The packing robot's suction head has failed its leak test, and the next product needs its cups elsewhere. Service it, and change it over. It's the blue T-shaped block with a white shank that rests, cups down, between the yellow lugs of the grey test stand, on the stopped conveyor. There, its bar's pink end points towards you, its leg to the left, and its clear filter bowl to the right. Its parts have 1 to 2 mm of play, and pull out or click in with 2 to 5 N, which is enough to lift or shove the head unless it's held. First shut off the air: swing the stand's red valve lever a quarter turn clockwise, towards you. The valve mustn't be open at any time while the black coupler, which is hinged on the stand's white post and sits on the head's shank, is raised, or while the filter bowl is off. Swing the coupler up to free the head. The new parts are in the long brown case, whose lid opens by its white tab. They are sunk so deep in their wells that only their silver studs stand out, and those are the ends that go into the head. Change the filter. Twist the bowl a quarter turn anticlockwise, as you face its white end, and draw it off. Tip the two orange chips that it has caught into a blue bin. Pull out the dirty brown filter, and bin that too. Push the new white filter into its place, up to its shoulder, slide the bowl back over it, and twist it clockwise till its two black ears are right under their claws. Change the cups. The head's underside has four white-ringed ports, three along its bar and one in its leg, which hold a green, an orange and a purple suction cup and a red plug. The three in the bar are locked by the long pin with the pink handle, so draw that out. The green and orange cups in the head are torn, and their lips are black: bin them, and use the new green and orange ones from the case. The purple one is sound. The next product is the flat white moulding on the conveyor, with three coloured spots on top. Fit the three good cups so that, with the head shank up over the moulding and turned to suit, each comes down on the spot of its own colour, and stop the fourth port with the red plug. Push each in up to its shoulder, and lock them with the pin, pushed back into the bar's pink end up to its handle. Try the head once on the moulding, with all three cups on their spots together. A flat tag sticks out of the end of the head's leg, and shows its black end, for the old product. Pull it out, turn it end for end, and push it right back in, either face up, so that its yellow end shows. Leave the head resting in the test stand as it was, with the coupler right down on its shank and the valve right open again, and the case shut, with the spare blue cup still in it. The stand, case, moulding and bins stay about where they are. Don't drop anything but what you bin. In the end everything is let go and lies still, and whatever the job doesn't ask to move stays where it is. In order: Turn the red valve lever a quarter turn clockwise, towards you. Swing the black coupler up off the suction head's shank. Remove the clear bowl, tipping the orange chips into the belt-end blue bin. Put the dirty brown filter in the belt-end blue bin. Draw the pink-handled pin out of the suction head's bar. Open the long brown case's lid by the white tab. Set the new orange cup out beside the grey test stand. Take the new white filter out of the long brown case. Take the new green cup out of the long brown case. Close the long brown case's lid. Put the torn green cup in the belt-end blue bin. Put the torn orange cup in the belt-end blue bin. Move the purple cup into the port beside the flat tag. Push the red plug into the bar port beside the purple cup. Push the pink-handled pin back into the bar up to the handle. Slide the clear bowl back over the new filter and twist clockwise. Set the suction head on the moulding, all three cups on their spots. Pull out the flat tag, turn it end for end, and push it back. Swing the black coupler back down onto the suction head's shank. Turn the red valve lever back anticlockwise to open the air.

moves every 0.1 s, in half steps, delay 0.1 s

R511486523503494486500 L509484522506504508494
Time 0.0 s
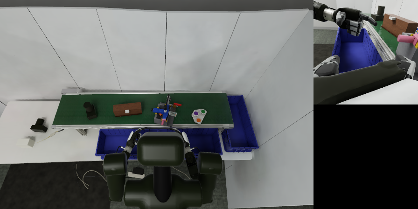C560 R519801359404519519518489598102e563777262 L477796357599497510489500599102e439775264

R524470548506488470500 L523466544511508517494
R517468542510490478500 L519464538513506513500
R520460547512490479495 L522458541515506511494
R524464553508486469495 L526462547513508517494
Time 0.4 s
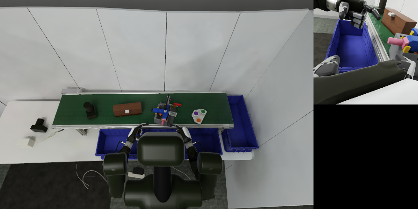C560 R522797365406531515511485598102e567778267 L479792364600505508493494600097e438776269

R520472541508490477500 L520470534509506511500
R518462546512490479500 L522460541513508511494
R523466550508488471500 L526464549513508519494
R518472540506490477500 L521468539510506514500
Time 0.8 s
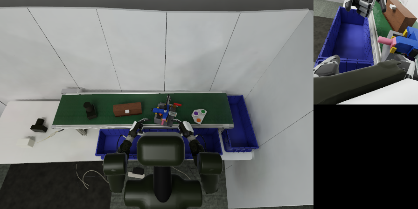C560 R525793372412546510501482598100e574779276 L482787372599514505497488599088e437778276

R519464549510488476494 L526462543511510512494
R526468555509486467494 L529470552506512519493
R519476542508492477500e509500556 L521476539506508515500
R516470546510490478500e502500558 L524472542506508515494
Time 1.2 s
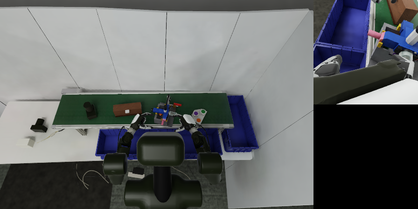C560 R530789381421561506491479597093e581778288 L486782381597524501503484599080e436778288

R522476554508486471500 L528480550500510519494
R526476566510484463495 L534480562499512523491
R534474573513486462495e527478594 L534480567499512523493
R529484569508484463500e519476587 L536488569492512523491
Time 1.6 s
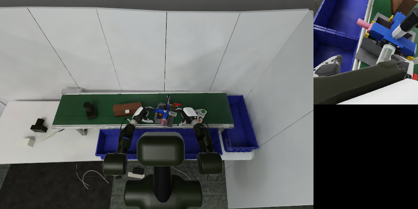C560 R534785391435576503479478595089e584776301 L490779391593537495511486598067e435777302

R527490568508484463500 L535494571488512523493
R531494570510486463495 L536494574489512526490e528468609
R534500569509486461495 L536494574489512526493e539462608
R519502542504490476500 L530488548494508513500
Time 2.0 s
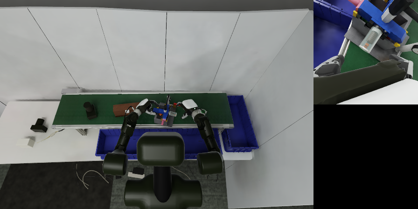C560 R538785402451587502466479592085e587772315 L495780402585550485519496598052e436773319

R519504542504490476500 L518486521
R526510553507486467500 L506496502
R531516557508486465494 L503506497e532510492
R526504555508488471494 L503504497e541510491
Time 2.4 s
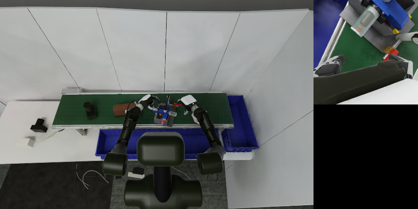C560 R542788411472596502454485587081e590766325 L498778409582555482522500598049e440769328

R521504545506492477500 L508498494
R514500528503494484500 L503502497
R511500523502494488500 L499504497
R513502523503494486500 Le539506492
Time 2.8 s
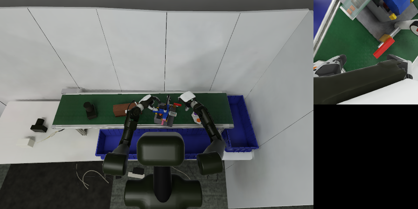C560 R545789418485599504448489584076e591762332 L499778409582554481522500597049e444770327

R513502523505496487500 Le545508492
R513500519504496489500e516476520 L504496499
R511500517503496491500e518474521
R513500517501496490500 L497504501
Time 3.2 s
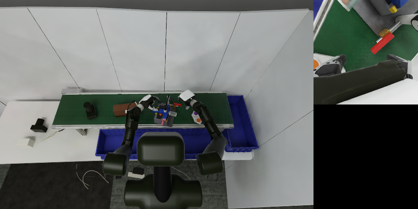C560 R546790421492600505444491583076e591759336 L499778409582554481523500597049e449771326

R511498517501496490500 L497504501e533502496
R509498516503496491500 L500502500e537502496
R507496511502498494500 L504498499
R506496506
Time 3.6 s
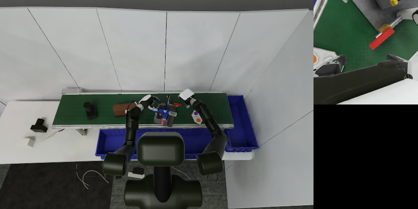C560 R547791424496600506443493582076e592756338 L499778409582554481522500597049e452771326

R505496504
R506498502
R506498502
R504498501
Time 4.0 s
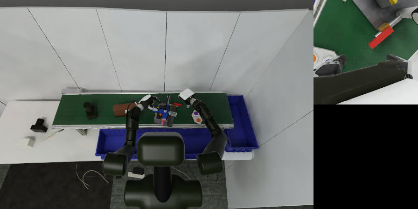C560 R548791424497600506443493582076e592756339 L499778409582554481522500597049e452771326

R504498501
hold
hold
hold
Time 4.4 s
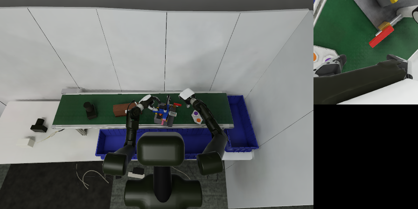C560 R548791424497600506442493581076e593756339 L499778409582554481522500597049e453771326

hold
L505502498
L510504497
L512506496
L514506496
L514506496e525502494
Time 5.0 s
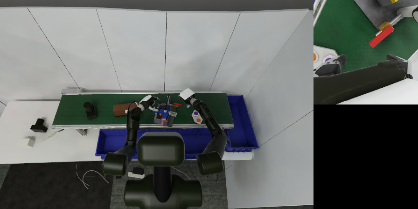C560 R548791424497600506442493581076e593756339 L500779408582554481522500597049e454771325

L514506496e525502494
L516504495
L514506496
L512506496
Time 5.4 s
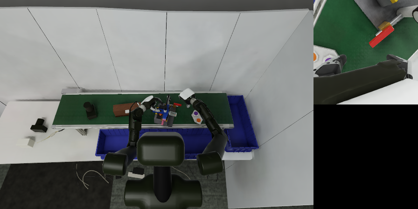C560 R548791424497600506442493581076e593756339 L503780407582554481523500597049e458772324

L514506496
L514506496
L514506496
L514508496
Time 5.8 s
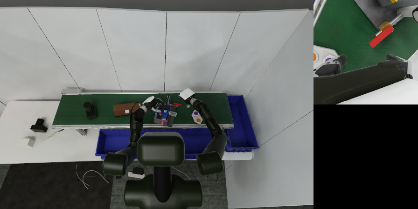C560 R548791424497600506442493581076e593756339 L505781407582554481522501597049e459772324

L514508496
L514506496
L509510499
L504512499
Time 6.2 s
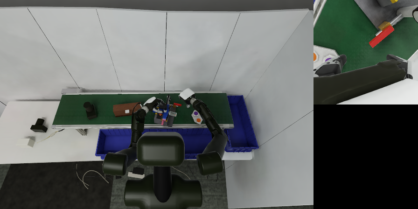C560 R548791424497600506442493581076e593756339 L507782406582554481522500597049e461772323

L501514498
L501514498
L500514500
L500512500
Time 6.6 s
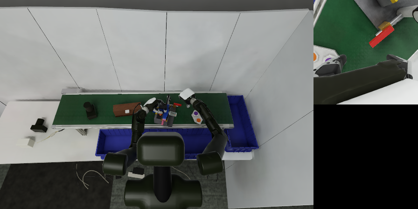C560 R548791424497600506442493581076e593756339 L507785406582554481522500597049e461772322

L500512500
L500514500
L500512500
L501518498
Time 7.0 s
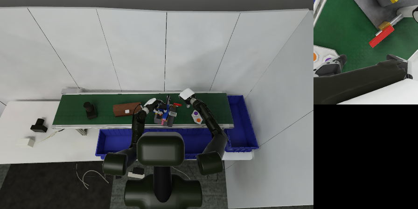C560 R548791424497600506442493581076e593756339 L508786407582554482522499597049e461773322

L500500500500500500500
L500500500
hold
hold
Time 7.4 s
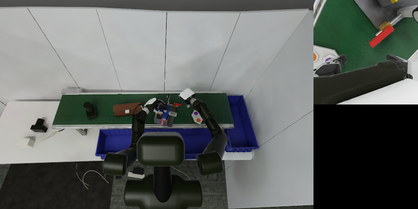C560 R548791424497600506442493581076e593756339 L508786407582554482523498597049e461773322

hold
R502528501 L487492502
R503554499 L473480504
R503570497 L466476501497506503507
R499580491 L463476502496512505507
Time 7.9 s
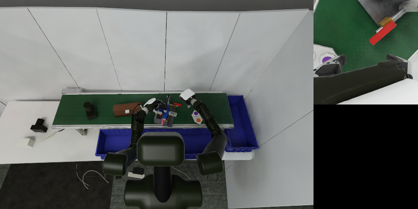C560 R550795426498600508443493581076e592756338 L506786406581554479525501597049e459772323

R494552479 L468476500497520509516
R493522466e514508477 L472480497498526512516
R487502458e523508470 L475484494499532515523
R486500453 L477486492499534515519
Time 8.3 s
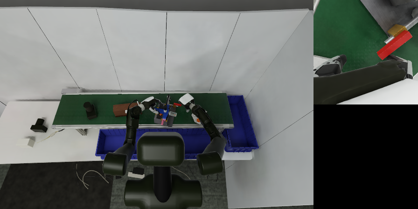C560 R548804421498600507442494581076e591760335 L501782404574557465539507592061e451769329

R478500454 L484488499501520509510e450476534
R469506454 L492492506502506505505e461486516
R459506459 L494500504501500504505
R453504465
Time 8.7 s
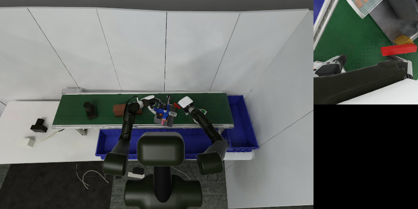C560 R546803414499600507443493582076e593762330 L499781403566561456549509586071e444765335

R449504476
R450504485
R467502491 Le483496501
R483500494 Le483496501
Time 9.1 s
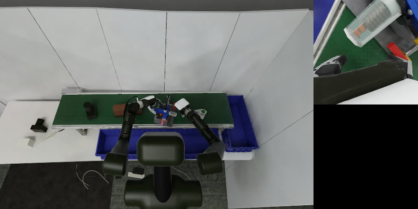C560 R539804411499600507443494582076e590764329 L499781403566560455549510586072e443765335

R499492496
R513484494
R512462489
R511446487499502502500
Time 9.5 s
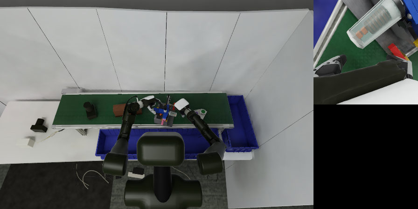C560 R539802410499600506442494581076e591764328 L498781403566561456549510586072e442765335

R504458493
R499468496501506509500 Le483496501
R499472491498510512500 Le483496501
R499474489494516519495 L496504499
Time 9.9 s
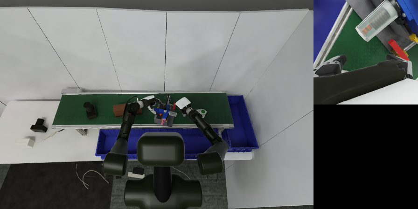C560 R540795408496600506444493583076e594763328 L499781403566560456549510587072e441765335

R498482489491520527495 L500500500
R498494489490524530500
R496502488490526530500e460540463
R494504487490526530500e450544462
